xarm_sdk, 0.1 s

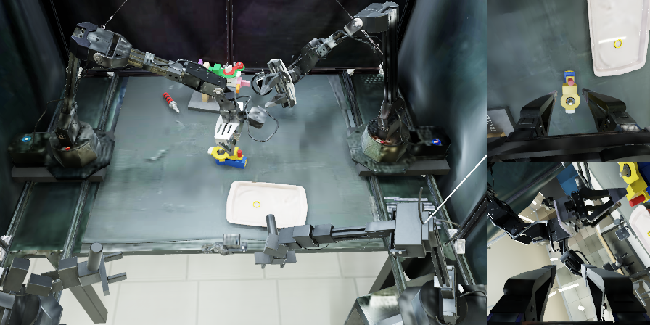R 58 -107 200, -79 62 6, -35 -36 -86, 31. L -18 -11 90, -7 -20 -98, -96 29 1, 53. Camera -883 -16 1017, 65 -2 -76, -2 -100 0
right.set_servo_cartesian([58.2, -107.5, 200.0, -86.1, 29.9, 53.8])
right.set_gripper_position(444)
left.set_servo_cartesian([-18.0, -11.1, 90.1, 179.6, -12.1, -106.5])
left.set_gripper_position(743)

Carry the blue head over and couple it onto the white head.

right.set_servo_cartesian([58.0, -107.6, 199.9, -86.1, 29.9, 53.8])
right.set_gripper_position(449)
left.set_servo_cartesian([-16.2, -14.7, 97.0, 180.2, -14.5, -106.2])
left.set_gripper_position(765)
